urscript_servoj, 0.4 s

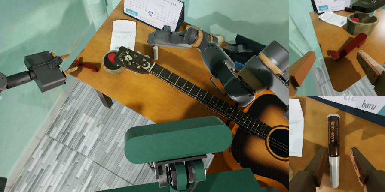R joints 34 118 55 43 72 27 -12, 649 -86 45, 42 22 -88, -12 -95 -29, 28. L joints -153 -68 120 -74 -89 48 72, 610 273 49, 38 -81 -44, -91 -42 -1, 54. Camera 127 55 1089, 28 -4 -96, -15 -99 0
servoj([0.5932, 2.0648, 0.9630, 0.7494, 1.2509, 0.4745, -0.2059]) # right
rq_move(155) # right
servoj([-2.6734, -1.1826, 2.0857, -1.2854, -1.5471, 0.8444, 1.2584]) # left
rq_move(63) # left

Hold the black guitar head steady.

servoj([0.7894, 2.0961, 1.0026, 0.8891, 1.2113, 0.7096, 0.0084]) # right
servoj([-2.4245, -1.1076, 2.1311, -1.7923, -1.0715, 0.6280, 1.0314]) # left
rq_move(64) # left
